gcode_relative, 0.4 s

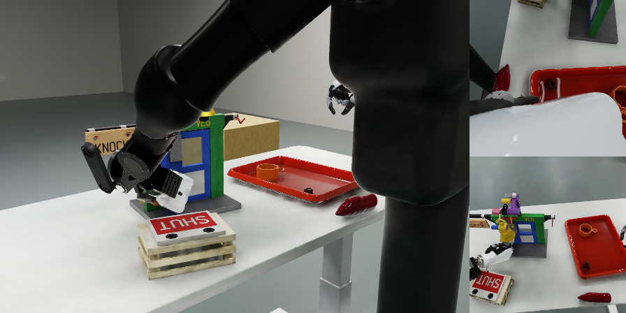R 350 -262 216, -1 65 -76, 100 1 0, 22, tips -29 107 192, -37 160 215, -42 112 160, -63 117 152, -84 123 145. L 488 212 46, 89 11 -45, -11 -89 -45, 14, tips 23 123 188, 24 175 198, 32 129 148, 54 134 141, 75 138 136. Camera -334 658 391, 74 -62 -25, -64 -77 0

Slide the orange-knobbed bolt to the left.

T1 G91 G1 X0.0 Y0.0 Z0.0 A0.0 B0.0 C0.0 S26.2
T2 G91 G1 X0.2 Y-0.3 Z-0.1 A0.0 B0.0 C0.0 S36.5
T2 M100 (index) 0.0 1.7 0.2
